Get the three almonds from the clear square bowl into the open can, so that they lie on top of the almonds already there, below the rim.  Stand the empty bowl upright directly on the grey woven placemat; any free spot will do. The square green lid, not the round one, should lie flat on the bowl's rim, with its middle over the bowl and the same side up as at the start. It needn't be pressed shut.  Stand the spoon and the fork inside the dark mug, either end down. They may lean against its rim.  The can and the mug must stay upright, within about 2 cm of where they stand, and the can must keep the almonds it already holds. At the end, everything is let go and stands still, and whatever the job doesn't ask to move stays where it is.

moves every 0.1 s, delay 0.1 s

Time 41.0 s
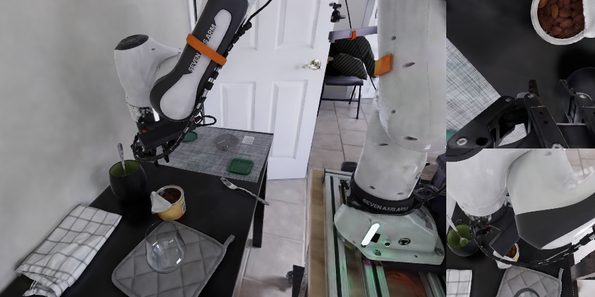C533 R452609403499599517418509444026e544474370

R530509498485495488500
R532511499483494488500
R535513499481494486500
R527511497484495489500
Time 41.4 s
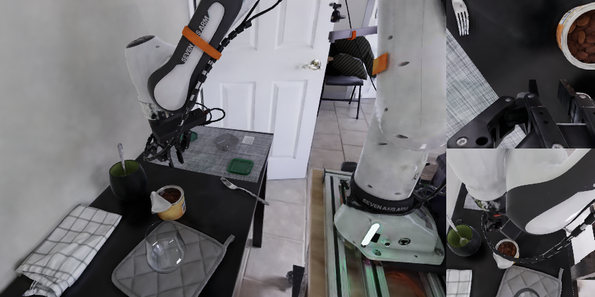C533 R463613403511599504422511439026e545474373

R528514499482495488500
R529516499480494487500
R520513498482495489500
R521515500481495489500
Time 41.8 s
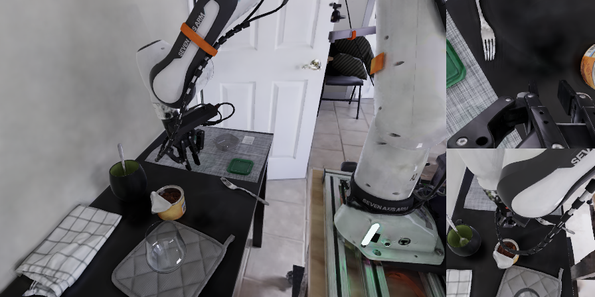C533 R475616405524597492426512434026e545476376

R524516500479495488500
R517513498482496490500
R520515499480496489500
R523516500478496488500
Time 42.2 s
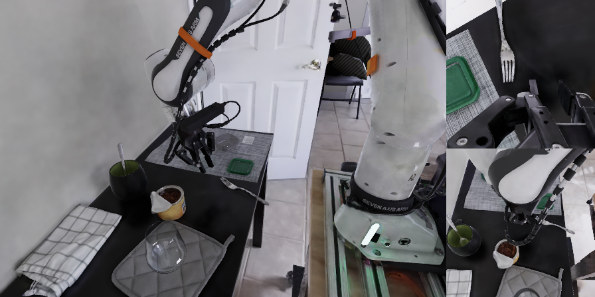C533 R485620406535592480430511429026e542479381

R516512499481497490500
R517514501481497490500
R516513500481497491500
R516512499481497491500
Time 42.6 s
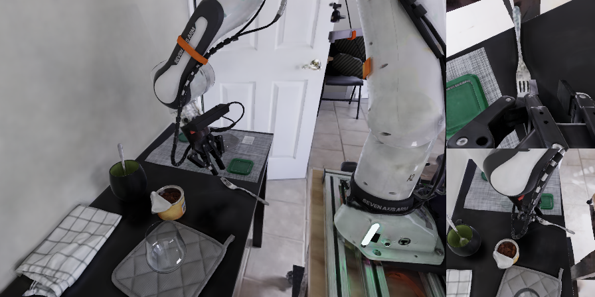C533 R493623407545584471434510426026e540483386

R508509499485498494500
R505508500486499495500
R504506499487499495500
R504505499488499496500
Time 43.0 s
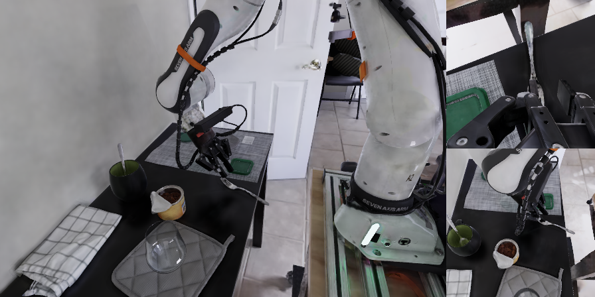C533 R500626407553576463437507423026e537487391

R503505499489499496500
R502505500489499497500
R501505500490499497500
R501504501490499497500
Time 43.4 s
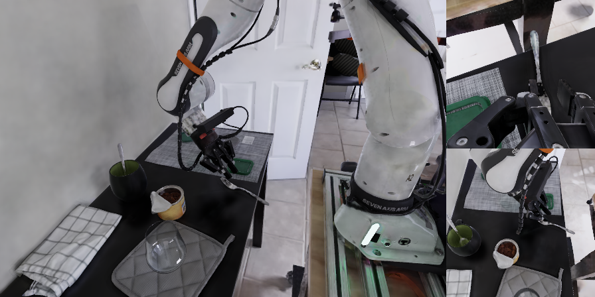C533 R503627407557572459438505422026e535490393

R501504501491499497500
R499504501492499498500
R497503501493499499500
R495502501494500499500
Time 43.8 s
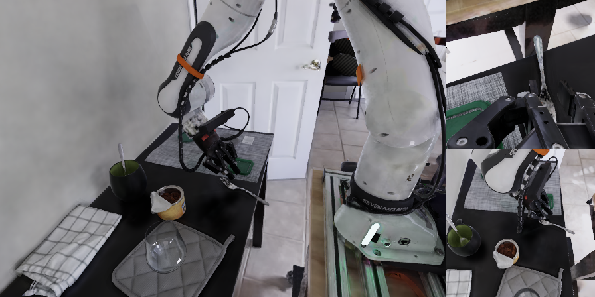C533 R505628407558569457438504421026e534492395

R494500501494500500500
R494500501495500500500
R494500500495500500500
R494501500495500500500
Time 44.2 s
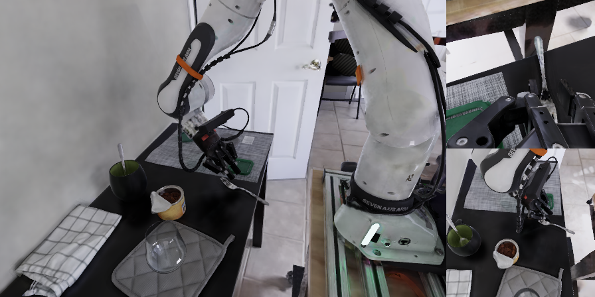C533 R505628408559568456439503421026e534493396

R495501498496500500500
R496501497
R497501496
R498499496
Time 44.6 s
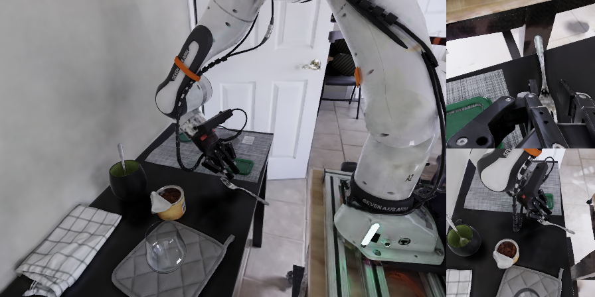C533 R504629408560566455439500421026e533495397

R499498497
R500498499
hold
R501498500
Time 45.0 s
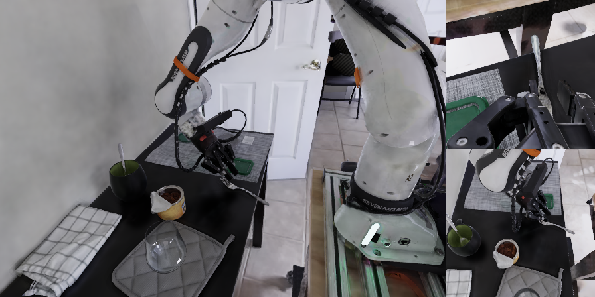C533 R503629408559566454439500421026e533495397

R501498500
hold
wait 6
R502500499
R502501498
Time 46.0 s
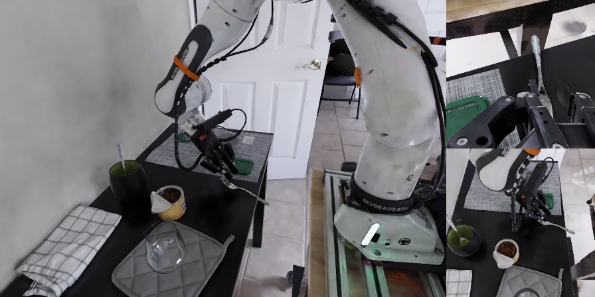C533 R503628408559566454439500421026e533495397

R502501499
hold
hold
hold
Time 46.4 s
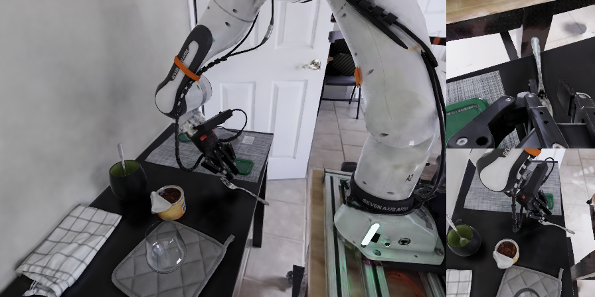C533 R504628407559566454439500421026e533495397

hold
R502509497501497501500
R505517493501494501500
R509522490501494501500
R513524491501494501500
R515525493501495500500
R516525495501495500500
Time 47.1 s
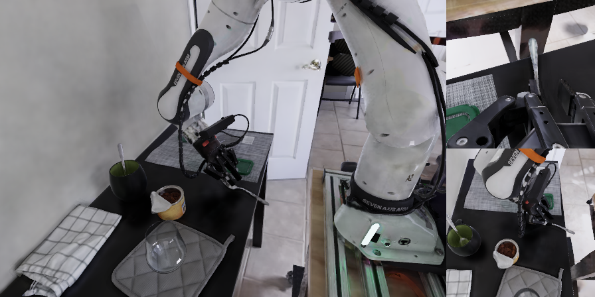C533 R506632403560566455440499420026e532495396

R512520499501496500500
R507515503501496501500
R503511506502496501500
R501509508502496501500
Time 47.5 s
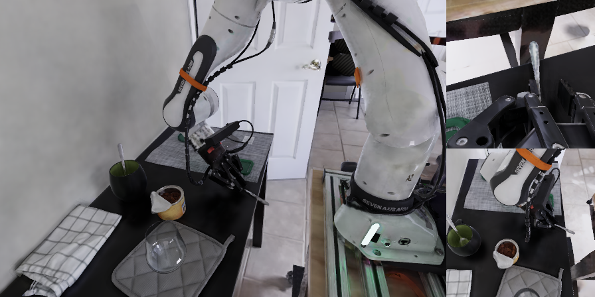C533 R509636400560566455441499420026e532495396

R501508508502496501474
R501508508501496500474
R501507506501497500477
R500506504500498500487
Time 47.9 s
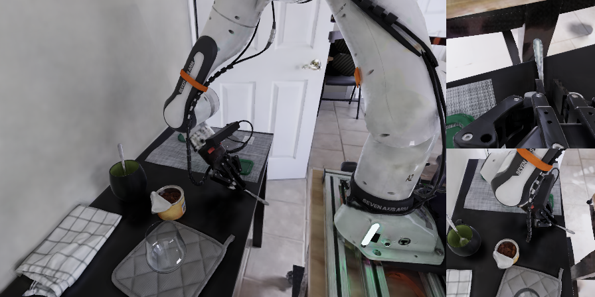C533 R510636402561566457443500418006e532495396

R499506502500499500495
R499506502501499500495
R499506502501499500495
R499506502
R499506502
R499506502
R499506502
R499493502
R499481502
R499468502
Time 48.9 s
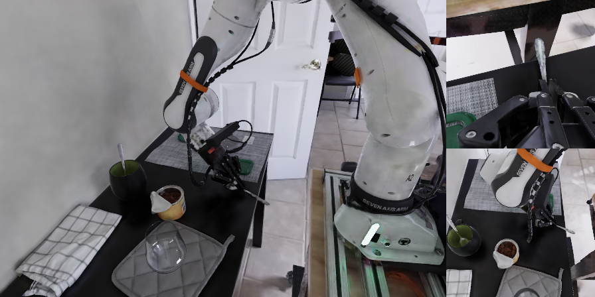C533 R510636402561567458444500417003e532495396

R500457501
R502461499
R503470497
R500500500500500500500
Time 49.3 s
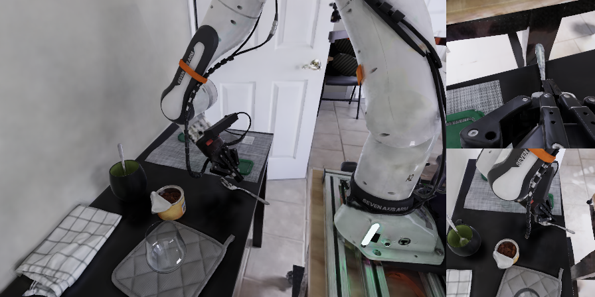C533 R508629404561568459444500417000e534491394

R500500500
R500503500
R499502501
R498501501
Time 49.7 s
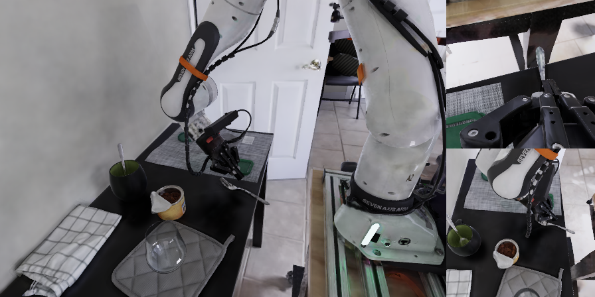C533 R509628404561568460444501417000e535490393

R498501501
R498501500
R495508500500500500528
R492514499499501500528
R495520497499501500525
R498523496499501500516
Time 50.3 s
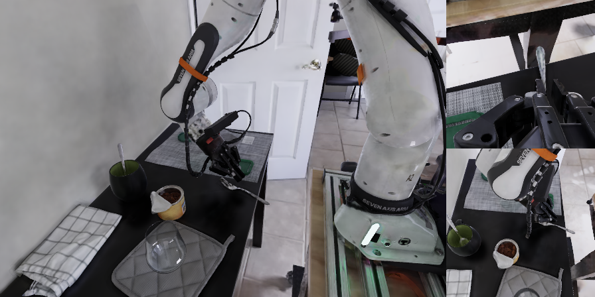C533 R509629404562568460445501417017e534491393

R500521496499501500507
R501518496
R501514496
R502511497
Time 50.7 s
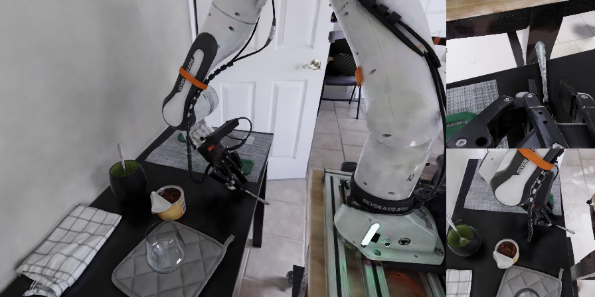C533 R510634402562567459445500417029e532494395

R502510496
R504509496
R505510495
R504508496
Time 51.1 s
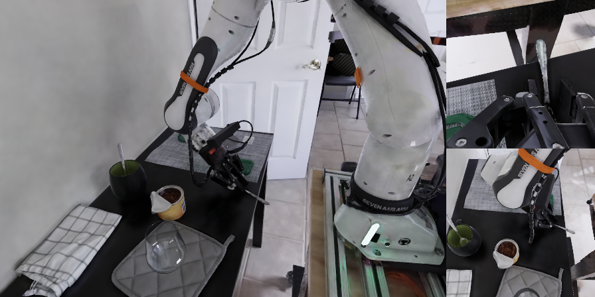C533 R511637402562567459445500417029e532495395

R502506497
R500504498
R499503499
R500502499
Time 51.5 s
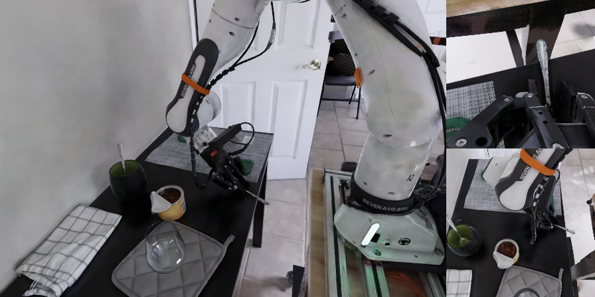C533 R511638401562567459445500417029e532495395

R500501499500501500472
R500501499500501500472
R500500499500501500475
R499500499500501500485
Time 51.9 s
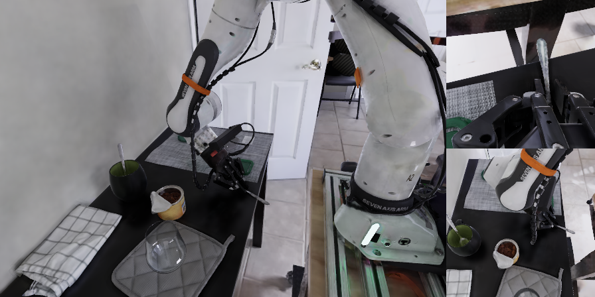C533 R512638401562567459445500417007e532495395

R499500499500501500493
R499500499500501500494
R499500499500501500494
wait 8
R499487500
R499475500
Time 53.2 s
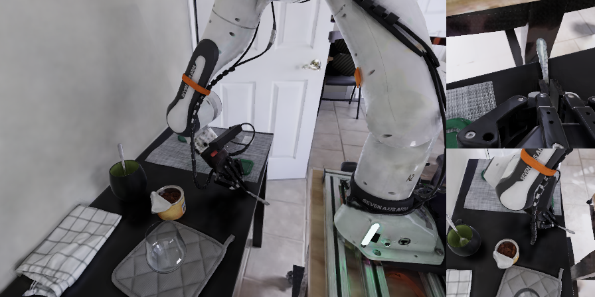C533 R511638401561567458444500417007e532495395

R500463500
R502452500
R504458499
R506468498
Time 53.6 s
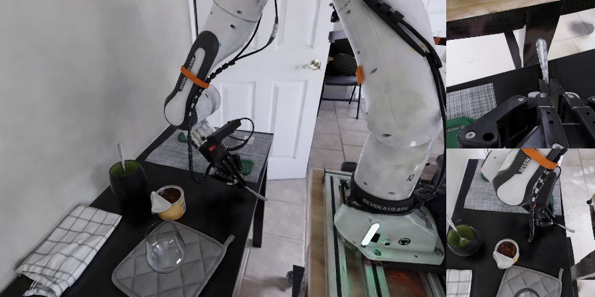C533 R510632401560568458443500418007e533492394

R507480497
R508487497
R508491497499498498494
R507491497499498498494
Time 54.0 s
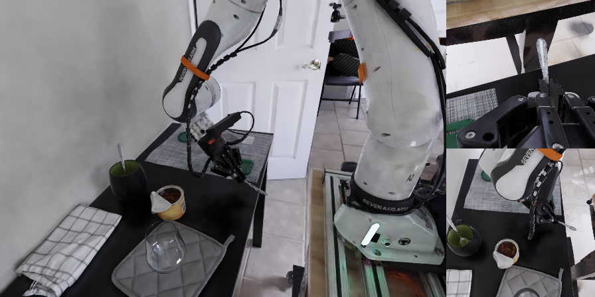C533 R510628401560568458443500418007e536488392

R505491499
R503492500
R502495502
R502498502
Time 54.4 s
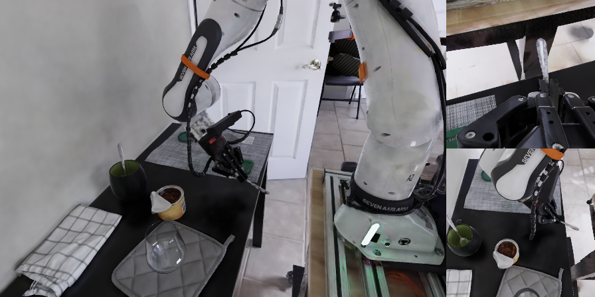C533 R511626400561567458443500418007e536488391

R502500502
R502501502
R501502502
R501502503
